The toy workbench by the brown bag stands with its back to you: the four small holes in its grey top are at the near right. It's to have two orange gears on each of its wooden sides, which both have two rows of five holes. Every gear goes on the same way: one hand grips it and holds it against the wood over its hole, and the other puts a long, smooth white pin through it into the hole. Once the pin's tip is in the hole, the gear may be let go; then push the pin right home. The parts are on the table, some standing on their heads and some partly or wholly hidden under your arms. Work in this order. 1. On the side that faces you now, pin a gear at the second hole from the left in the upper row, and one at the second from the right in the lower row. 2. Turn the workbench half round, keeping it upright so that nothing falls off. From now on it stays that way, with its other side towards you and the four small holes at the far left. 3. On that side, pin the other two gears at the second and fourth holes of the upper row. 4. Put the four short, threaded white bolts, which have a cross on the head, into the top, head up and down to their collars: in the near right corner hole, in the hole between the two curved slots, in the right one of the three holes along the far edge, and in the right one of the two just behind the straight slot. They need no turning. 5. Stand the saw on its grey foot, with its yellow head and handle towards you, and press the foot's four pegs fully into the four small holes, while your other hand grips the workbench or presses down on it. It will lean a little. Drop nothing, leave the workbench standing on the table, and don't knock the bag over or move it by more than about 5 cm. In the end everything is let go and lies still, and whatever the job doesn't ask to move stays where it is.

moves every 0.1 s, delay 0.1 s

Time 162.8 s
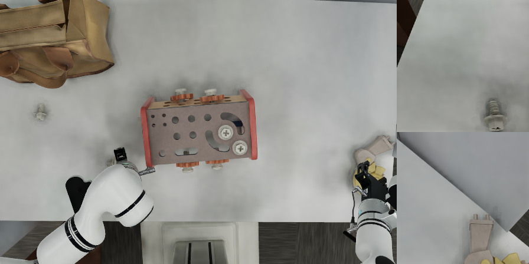C597 R607692202543585531572489431050e614610147 L455698205476597494475500597045e435614178

L509497501498501508500
L509497501498501509500
L506498500498501506500
L505499500
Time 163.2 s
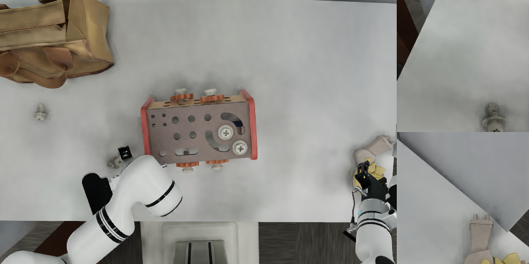C597 R607692202543585531572489431050e614610147 L456697206464593491474500597045e445612181

hold
L502500499
L502500499
L502500499
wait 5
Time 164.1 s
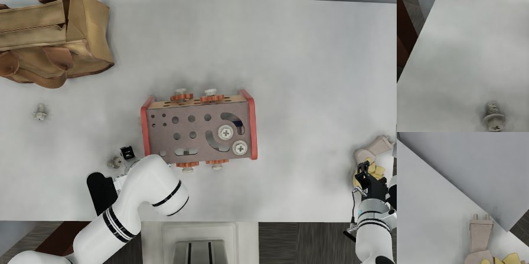C597 R607692202543585531572489431050e614610147 L457697206463593490475500597045e447612181

L492512498500498500500
L483524495500497500500
L481523494500497501500
L489518497
L500500500500500500500
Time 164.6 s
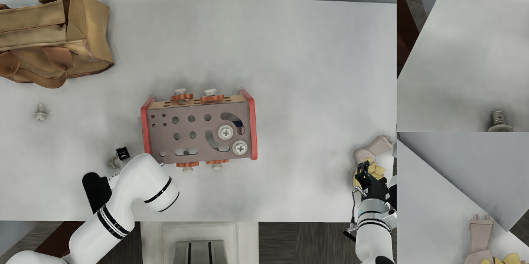C597 R607692202543585531572489431050e614610147 L453703204464593489473501596045e445614179

L500500500
L498503501
hold
hold
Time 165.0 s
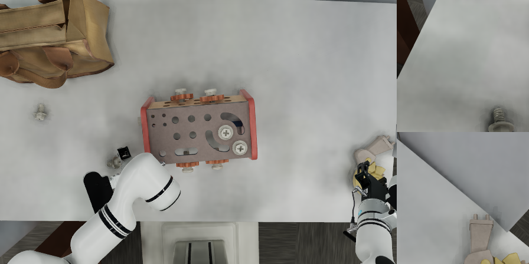C597 R607692202543585531572489431050e614610147 L454703204464593489472501596045e445614179

hold
L495498501503500493500
L492496501505500486500
L481501499504497486500
L483507499504497486500
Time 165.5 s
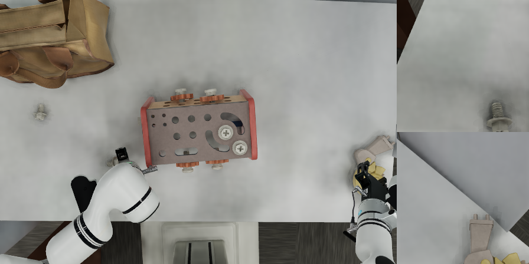C597 R607692202543585531572489431050e614610147 L454702205477597494474500597045e434616176

L489511499503498491500
L491513499501498496500
L497513500
L496513499
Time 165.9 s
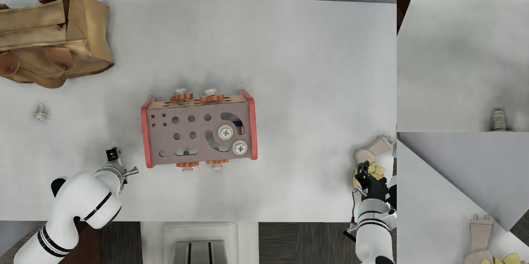C597 R607692202543585531572489431050e614610147 L451706205489599497472500596045e423619170

L499511499
L500509499
L499505499500500501483
L499502499500500501483
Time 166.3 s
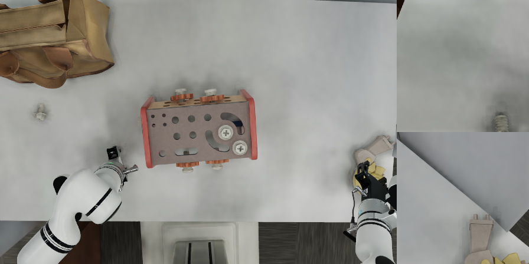C597 R607692202543585531572489431050e614610147 L450710205489599497472500596042e424620169

L499500499500500500490
hold
hold
hold
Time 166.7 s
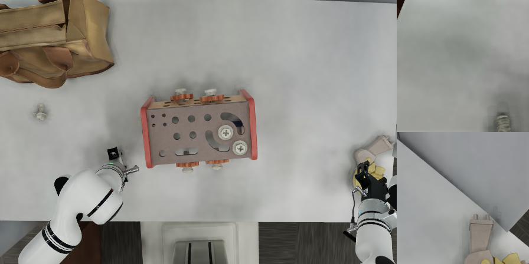C597 R607692202543585531572489431050e614610147 L451710204489599497472500596032e424620169

L498499500500500500486
L498497500500500500486
L497487500500500500487
L495477500500500500487
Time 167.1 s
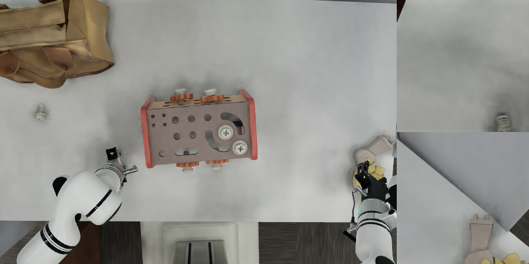C597 R607692202543585531572489431050e614610147 L450709204489599497472500596031e423619169

L495484501500500500487
L497495501
hold
hold
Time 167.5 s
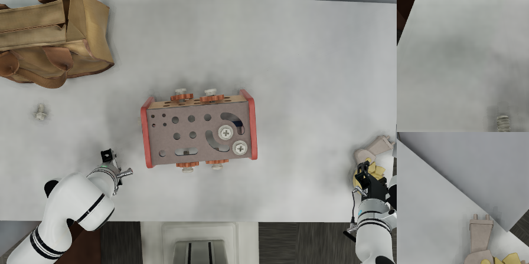C597 R607692202543585531572489431050e614610147 L448704204488599497472500596031e420618170

hold
L510482510504496494490
L519464519508492488490
L519458522509491486490
L518459520508490487490
L518459521509490487490
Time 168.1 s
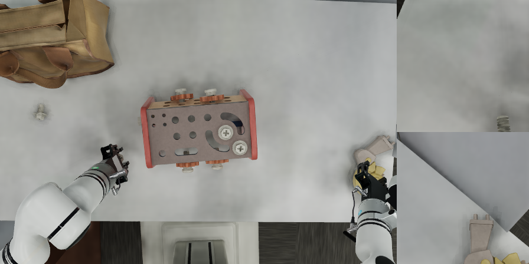C597 R607692202543585531572489431050e614610147 L457690212506600507461495592031e416616169

L520459521509491486490
L519460520509491486490
L520459520509491487490e501503497
L524464520508491487490e506506498
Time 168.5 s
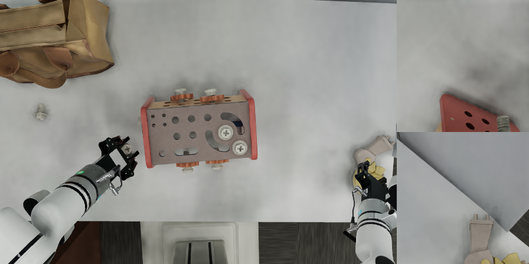C597 R607692202543585531572489431050e614610147 L465672221524594523447493584031e413615167

L530470519508492487490
L533478517508493488490
L534486515507494490490
L529491511505496492490
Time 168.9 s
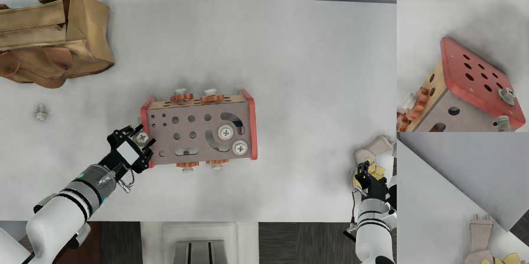C597 R607692202543585531572489431050e614610147 L476660229535586537435494576031e416618167

L530496509504497493490
L534500510504496492490
L537501509505496492490
L535503508504496493490
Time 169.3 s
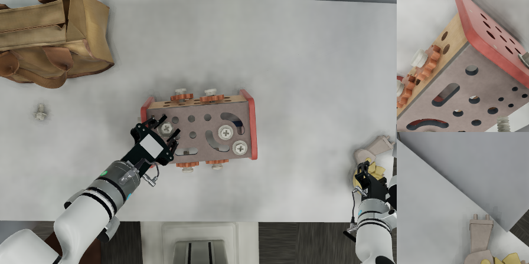C597 R607692202543585531572489431050e614610147 L489659234542579546430496571031e423622166

L533504507503496494490
L528504506503497495490
L523502504503498495490
L518502504502498496490e501499501
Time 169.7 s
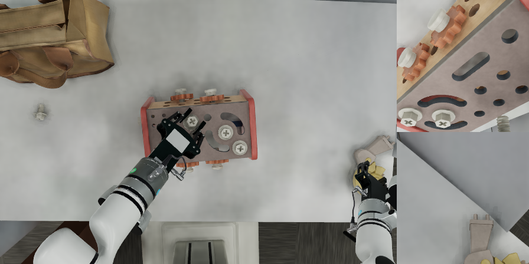C597 R607692202543585531572489431050e614610147 L501660237545573552426498567031e430626164

L513505503e496496504
L507504504502499499490
L506505503
L507505501e497497502
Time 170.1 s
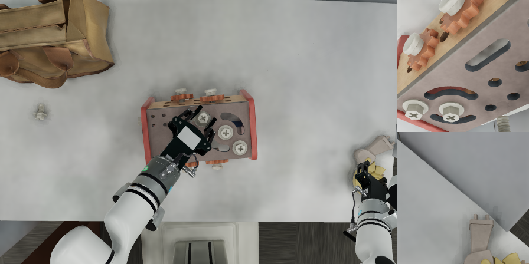C597 R607692202543585531572489431050e614610147 L505662239546570554425499566031e430626164

L506504501500500499490e494495504
L503502503
L503504502501499499490
L505504501
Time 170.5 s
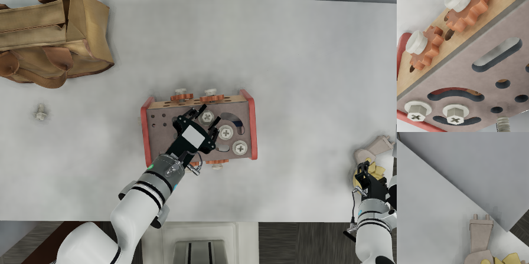C597 R607692202543585531572489431050e614610147 L507663239547569555424500565031e429626164

L504503499e496497503
L503501499e495496504
hold
hold
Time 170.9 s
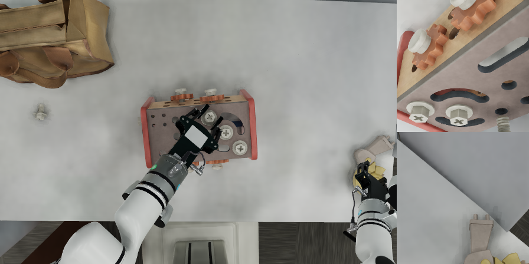C597 R607692202543585531572489431050e614610147 L508664239547569555424500565031e429625164

hold
L501502501502500500490
L501505501504500501490
L501505499
L502503498e494496503
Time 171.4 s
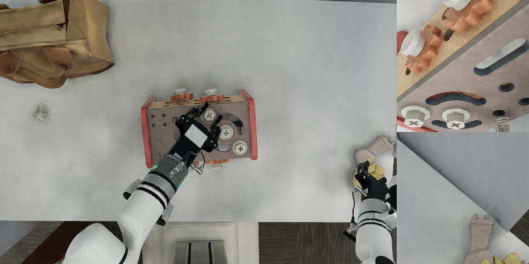C597 R607692202543585531572489431050e614610147 L508665240546568557424497565031e428626164

L502502499e492494505
L499501502
hold
L501501501
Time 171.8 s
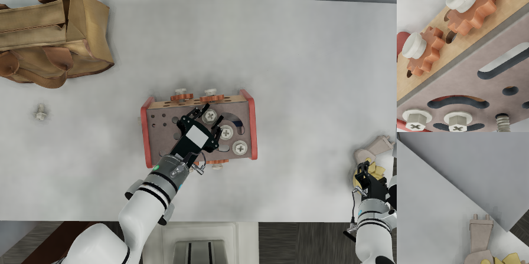C597 R607692202543585531572489431050e614610147 L509666239546567558424497565031e427625164

hold
L501501501e496495505
L501501499502501498490e492499497
L498500499505501496490
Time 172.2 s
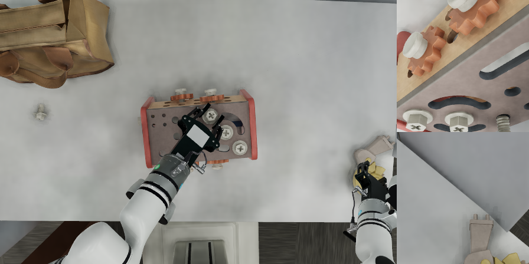C597 R607692202543585531572489431050e614610147 L509666240547567558424497565031e426625164

L497501498505500495490
L497502498505499495490
L499502497506499495490
L499503497506500494490
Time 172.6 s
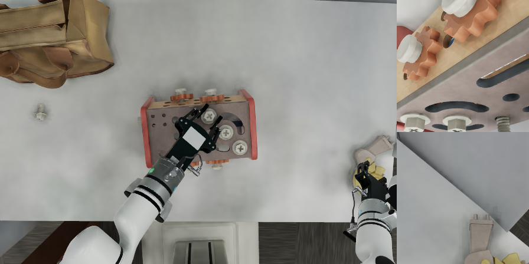C597 R607692202543585531572489431050e614610147 L508667239551559563424497565031e423628157

L499503497506500494490e492506480
L497505498506499495490
L498505499504500497490
L499507498
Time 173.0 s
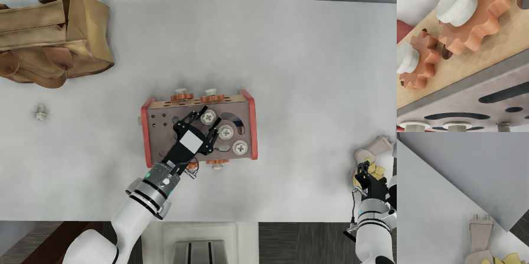C597 R607692202543585531572489431050e614610147 L508668238555549568424497565031e420631149

L501505499
L500506499
L501506499
L501507499
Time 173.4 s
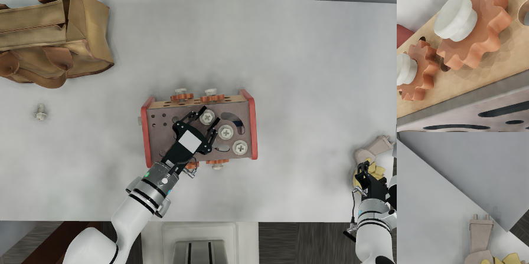C597 R607692202543585531572489431050e614610147 L507670238556548568424497565031e420631148

L501505499
L501502499
hold
hold
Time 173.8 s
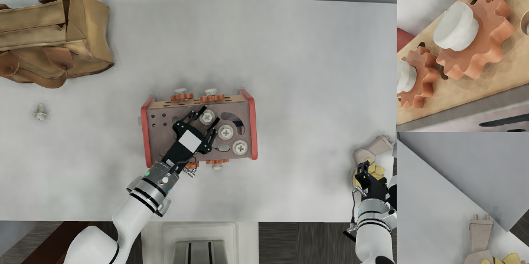C597 R607692202543585531572489431050e614610147 L507671238556548568424497565031e420631147

hold
L501500500501500499514
hold
L500501500500500500496
L500500500500500500491
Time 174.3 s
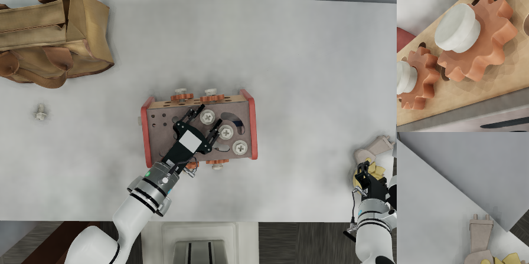C597 R607692202543585531572489431050e614610147 L508672238556547568424497565040e421632147

L500500500500500500495
hold
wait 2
L499494498500500500508
L497489496500500500508
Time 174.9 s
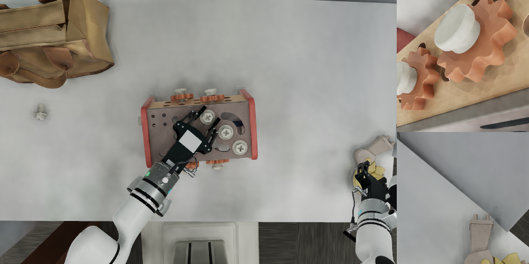C597 R607692202543585531572489431050e614610147 L508671238556547568424497565034e420631147

L488487494501502502505
L479487493501504505500
L470493492503508509500
L464498492505511512500
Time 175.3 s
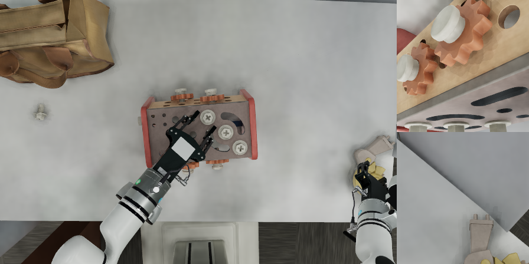C597 R607692202543585531572489431050e614610147 L503666234558548566428493569040e413627148

L470501497503507509500
L472500497503508508500
L469499492504511510500
L470499498504507509500
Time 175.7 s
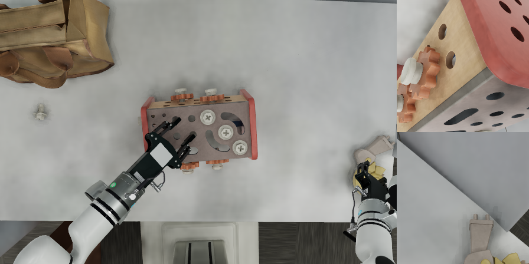C597 R607692202543585531572489431050e614610147 L492666231560553559440481578040e399613152

L472498497504508509500
L469498493504511511500
L471497499504507509500
L472497499504508508500
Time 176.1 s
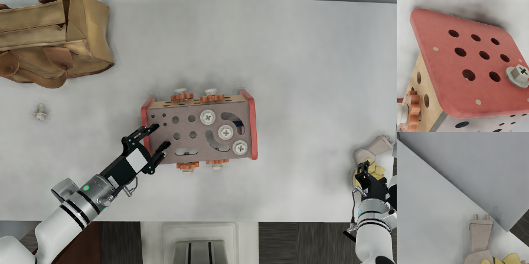C597 R607692202543585531572489431050e614610147 L481666228560558554454470583040e390596155

L468500493504511510500
L471496502505507509500
L474496501505508509500
L470500495505512511500
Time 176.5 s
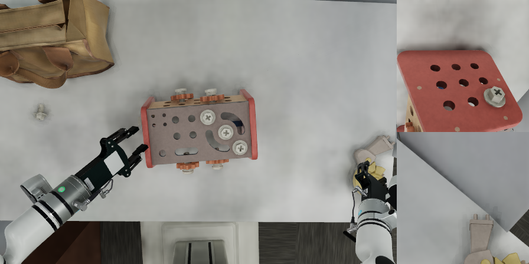C597 R607692202543585531572489431050e614610147 L470667225560563549469461587040e388581158

L464501500507513514500
L469501501507514514500
L473504501506514513500
L475506503506515513500
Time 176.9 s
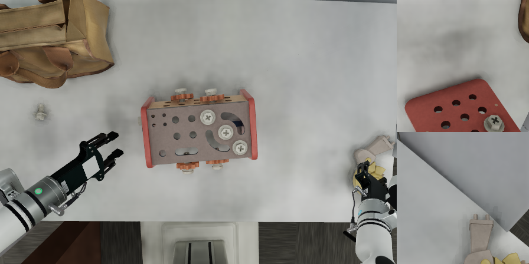C597 R607692202543585531572489431050e614610147 L457669223556571543494452587040e390569161

L477508502506515513500
L478508502506514512500e502497502
L478510501506514512500
L476511500506514513500
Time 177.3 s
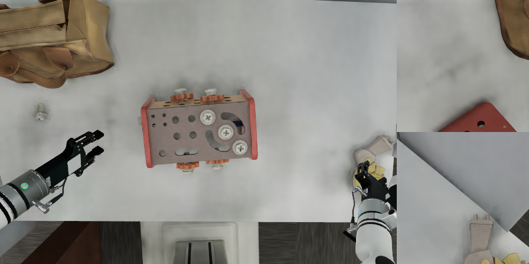C597 R607692202543585531572489431050e614610147 L447673223551578538522446582040e392565164

L477512499505514513500
L478512499505514513500
L478512499505514513500
L478512499505514513500
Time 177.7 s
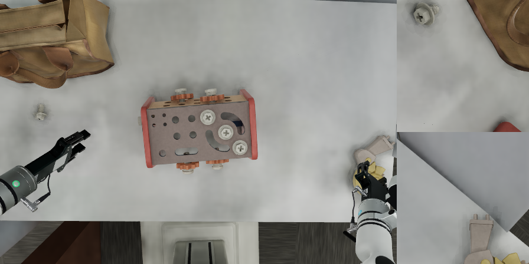C597 R607692202543585531572489431050e614610147 L437678223542584534548447570040e392565164

L477512500505514513500
L477512500505514513500
L476512499505513513505
L476513499505513513505
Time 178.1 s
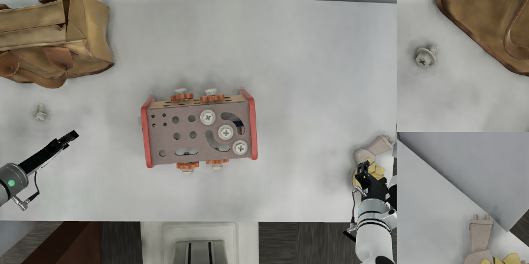C597 R607692202543585531572489431050e614610147 L428683223533589533570454554041e392566165

L476513500505514513500
L476512500505514513500
L476512499505513513500
L476513499505513513500
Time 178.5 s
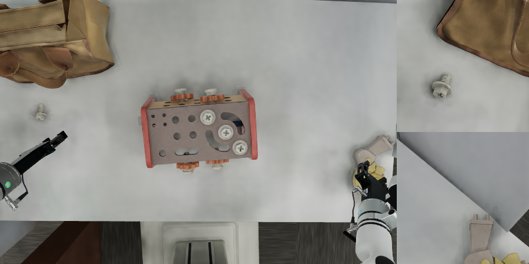C597 R607692202543585531572489431050e614610147 L417688222522591534587466535045e392568164

L477513499505514513500
L477512499505514513500
L479511499504513511500
L483510499503511510500
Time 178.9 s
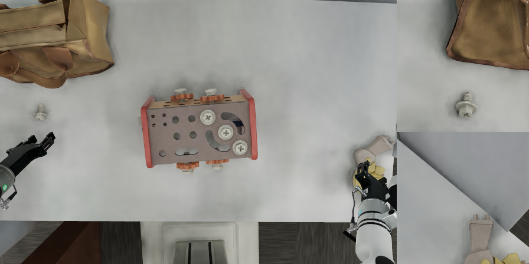C597 R607692202543585531572489431050e614610147 L408693222512592537597482515045e391571163

L486508500503508508500
L493504501503506505500
L494503500502504504500
L494504500502505504500
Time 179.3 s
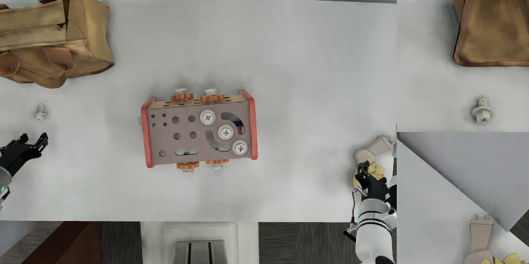C597 R607692202543585531572489431050e614610147 L402696222507592539599491504045e390574162

L494504499501505504500
L494504499501504503500
L495503500501503503500
L495503500501503503500e492511487
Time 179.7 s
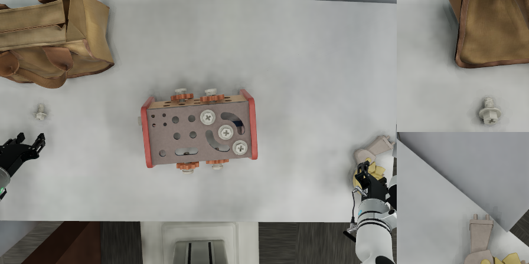C597 R607692202543585531572489431050e614610147 L400697222505591541600496498045e390575161

L495503500502504504500e491514483
L491506493500502503500
L497505494
L501499503e498504496
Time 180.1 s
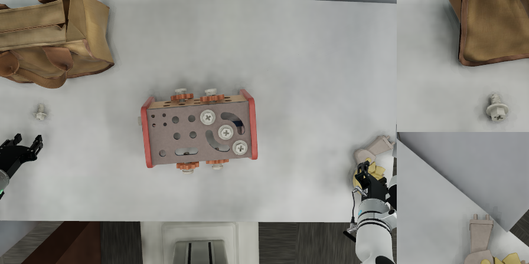C597 R607692202543585531572489431050e614610147 L397698221503591541600500494045e388578158

L502499503e498504495
L499502498
hold
hold
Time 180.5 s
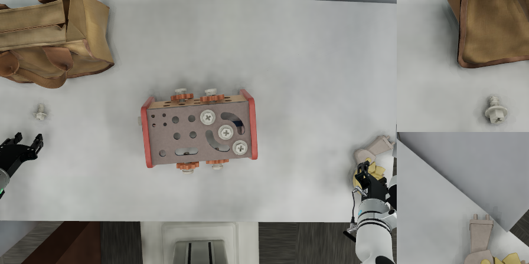C597 R607692202543585531572489431050e614610147 L398698222503591542600500494045e387580157

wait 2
L502508512503500500500
L504518524505499500500
L507517517
L508516510501500499500e505525498
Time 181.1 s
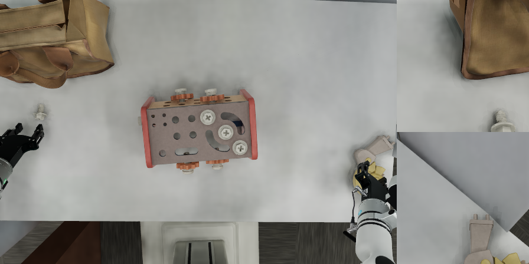C597 R607692202543585531572489431050e614610147 L398702228502589546600501495045e389585158

L505516513502500499500e505527497
L503520501
L503516499
L502511501
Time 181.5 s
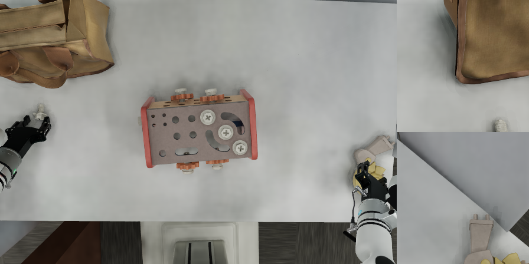C597 R607692202543585531572489431050e614610147 L399708232502588547600500494045e391594158

L502510500
L502506500500499500484
L502502500500499500484
L502500500500502500491e499504496
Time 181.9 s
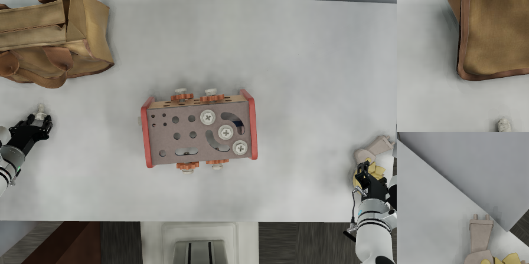C597 R607692202543585531572489431050e614610147 L399711232502588547600500496035e393597159

L502500500e499504496
L499502496
L500502497
L501498500500500500486
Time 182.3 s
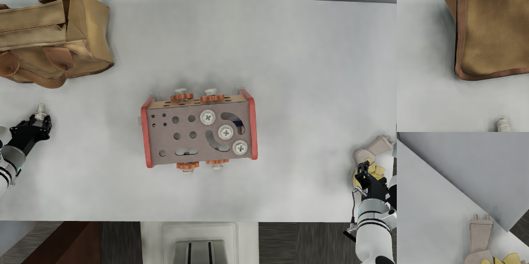C597 R607692202543585531572489431050e614610147 L399711232503588547600500495032e392597158

L500497500500500500486
L499486501500501501487
L498476501500500501487
L496482503501501501487
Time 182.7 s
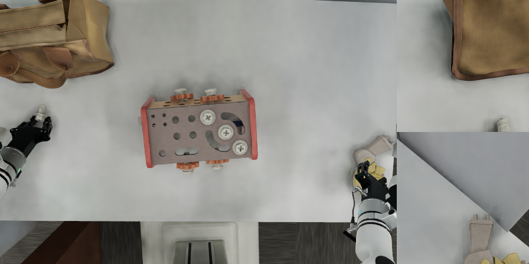C597 R607692202543585531572489431050e614610147 L401708231503588547600499496031e391595158

L495493502
L498499500
hold
hold
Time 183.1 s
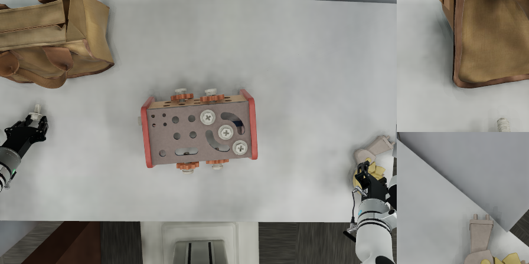C597 R607692202543585531572489431050e614610147 L400705232503588547600500494031e390592158

hold
hold
hold
hold
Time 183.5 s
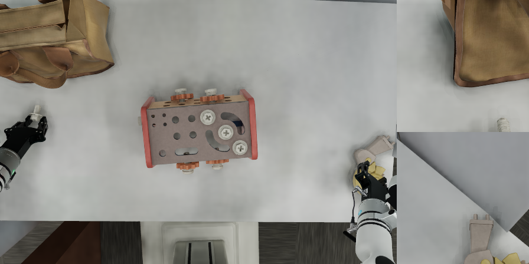C597 R607692202543585531572489431050e614610148 L400705232503588547600500495031e390592158

Re503488510
Re505477520
R501497504e504472524
R501498502e501471525
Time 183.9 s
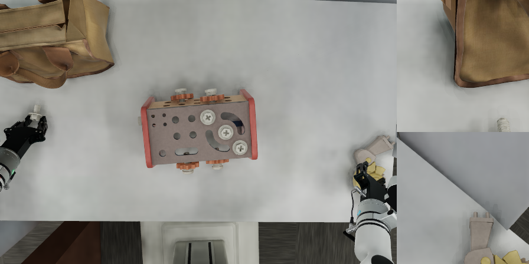C597 R606693202542585531572489431050e615605152 L400705232503588547600500495031e390592158

R502499500e499469527
R504498499
R505498499
R504500496
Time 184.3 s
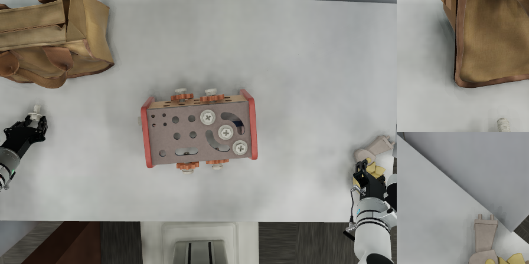C597 R606692203542585532573490432050e615599158 L400705232503588547600500495031e390592158

R502501497
hold
hold
hold
